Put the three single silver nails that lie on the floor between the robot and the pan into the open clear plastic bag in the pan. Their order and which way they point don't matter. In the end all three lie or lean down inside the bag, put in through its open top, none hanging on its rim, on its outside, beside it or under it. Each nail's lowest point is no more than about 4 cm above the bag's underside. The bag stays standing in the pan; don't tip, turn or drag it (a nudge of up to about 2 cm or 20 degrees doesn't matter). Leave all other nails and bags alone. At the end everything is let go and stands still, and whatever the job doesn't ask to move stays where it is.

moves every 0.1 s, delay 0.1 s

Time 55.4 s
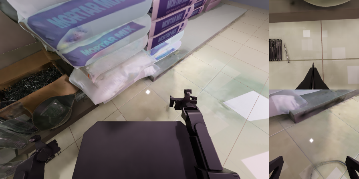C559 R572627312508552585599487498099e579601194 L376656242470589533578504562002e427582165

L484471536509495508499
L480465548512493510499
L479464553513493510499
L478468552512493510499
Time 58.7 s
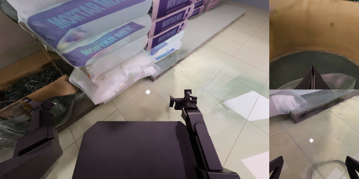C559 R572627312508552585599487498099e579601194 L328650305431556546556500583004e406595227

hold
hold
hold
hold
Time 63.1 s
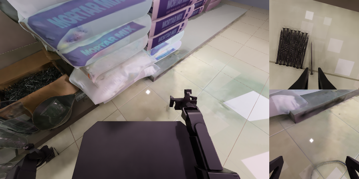C559 R572627312508552585599487498099e579601194 L354681231481597515560499580015e411587184

L496525500497499498500
L500519492497499498500
L502514491
L502509494
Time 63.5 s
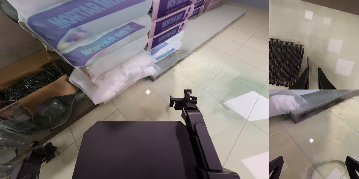C559 R572627312508552585599487498099e579601194 L352689233482597514560499580015e406589193

L501506497
L500502499
hold
hold
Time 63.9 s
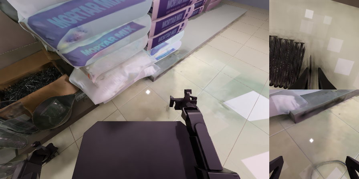C559 R572627312508552585599487498099e579601194 L352691232483598514559499581015e406589194

hold
L499502499499501500486
L499503499499501500486
L500502500
L502502501
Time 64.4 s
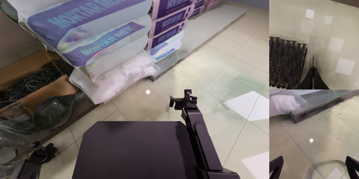C559 R572627312508552585599487498099e579601194 L351691232483598513560500580002e405589195

L503502500
L503502500
L503487500
L503472500
L500459503505501505499
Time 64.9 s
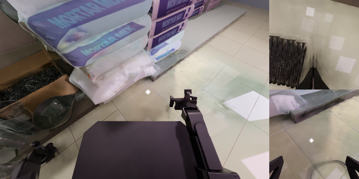C559 R572627312508552585599487498099e579601194 L351688232484598511560501580002e406588193

L502457502507500506499
L506455503508500507499
L504452504508500509499
L503449504509500510499
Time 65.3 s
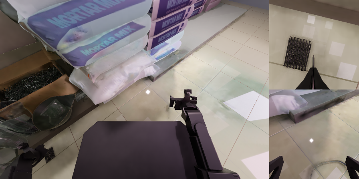C559 R572627312508552585599487498099e579601194 L351671231475595517560502580002e413585180

L503449504509499510499
L504468502506499506499
L505487502503500502499
L503498499
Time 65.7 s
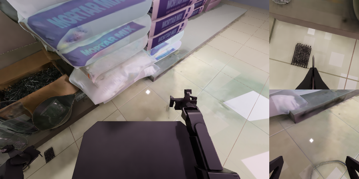C559 R572627312508552585599487498099e579601194 L350656233465590524559502581002e419583171

L504500498
L504500497
L504500498
L502500497
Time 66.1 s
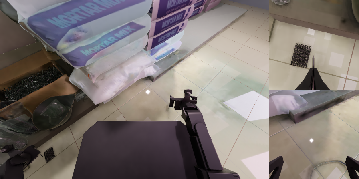C559 R572627312508552585599487498099e579601194 L351656233465590524559501581002e419583171

L501500497
L501500498
hold
hold
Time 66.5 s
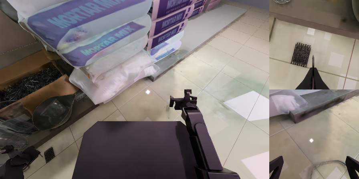C559 R572627312508552585599487498099e579601194 L351656233465590525559501581002e420583171

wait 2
L499492511502500503499
L498483524504500506499
L497473541507501509499
L496468553509501511499
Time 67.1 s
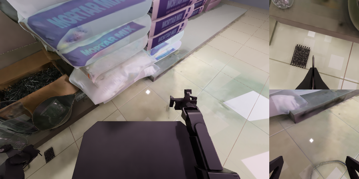C559 R572627312508552585599487498099e579601194 L351652236460588525557502582002e421584171

L497466561511501512499
L498468560510501511499
L497477559508501510498
L493482561508501510499
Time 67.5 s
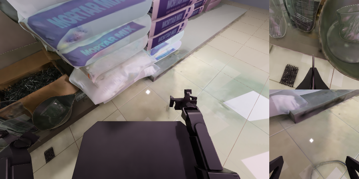C559 R572627312508552585599487498099e579601194 L348640255447577534556502583002e422590180

L489489563507501508499
L485494562505501507499
L480498559504500507499
L480499557504500507499
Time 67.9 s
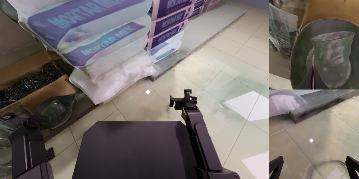C559 R572627312508552585599487498099e579601194 L345636278439567542556499583002e419596195

L480501554503500506499
L478501553502499506499
L471503546501499505499
L467505540
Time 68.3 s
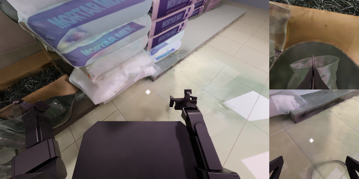C559 R572627312508552585599487498099e579601194 L339635300433558546555498583002e413598214

L462510527
L461513521
L476522509
L490529500
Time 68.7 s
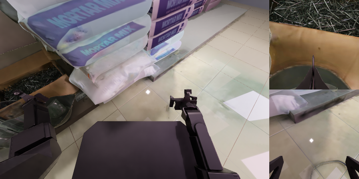C559 R572627312508552585599487498099e579601194 L326637312431556547556499583002e405594228

L503528493
L508525490
L512518494
L513518492
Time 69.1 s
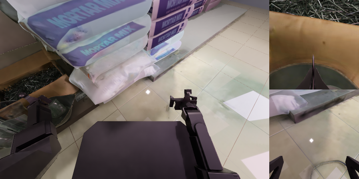C559 R572627312508552585599487498099e579601194 L327645310431557545555500584002e405594231

L510514493
L507508496
L502502500
hold
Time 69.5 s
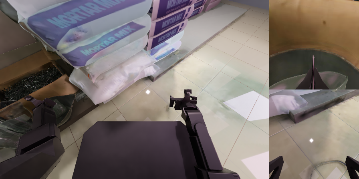C559 R572627312508552585599487498099e579601194 L331650308432558545555500583002e407596229

hold
hold
L500499501501500501539
L500500501501500501539
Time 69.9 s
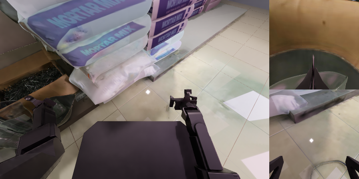C559 R572627312508552585599487498099e579601194 L330650308432558545555500583007e407596229

L501501501500500500528
L501501500500500500508
hold
hold
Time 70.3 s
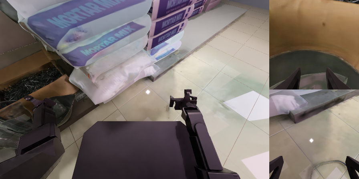C559 R572627312508552585599487498099e579601194 L330650308432557545555500583039e407596229

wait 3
L498488501
L497475501
L496464501497501495500
L495461499493501490500
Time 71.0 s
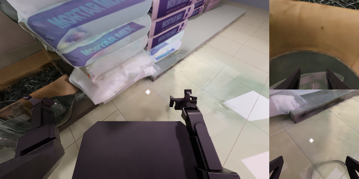C559 R572627312508552585599487498099e579601194 L331647308433559545555500583040e408596228

L490460499492500490500
L486462500493500490500
L490470501492501489500
L494475501491501488500
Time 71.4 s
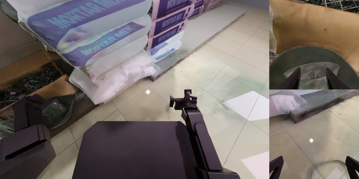C559 R572627312508552585599487498099e579601194 L332638304450580533555500583040e401592226

L494475504493500489500
L491475504494500491500
L492482502495500493500
L492487500495500495500
